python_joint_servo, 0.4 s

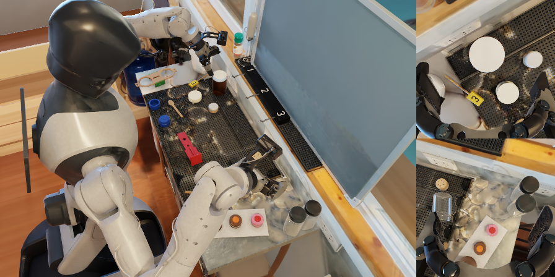R joints -57 -23 100 -122 -14 13 78, 458 -334 258, 78 23 -58, 29 -96 1, 119. L joints 4 -25 -24 -95 3 0 -66, 535 298 160, 50 -26 -82, -47 -88 0, 121. Camera 106 -749 1082, 22 58 -78, 93 -36 0
right.servo_j([-1.000, -0.404, 1.739, -2.133, -0.253, 0.222, 1.362])
right.gripper.move(0.119)
left.servo_j([0.067, -0.434, -0.416, -1.659, 0.056, -0.004, -1.158])
left.gripper.move(0.121)

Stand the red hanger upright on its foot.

right.servo_j([-0.807, -0.356, 1.435, -2.136, -0.158, 0.175, 1.300])
right.gripper.move(0.096)
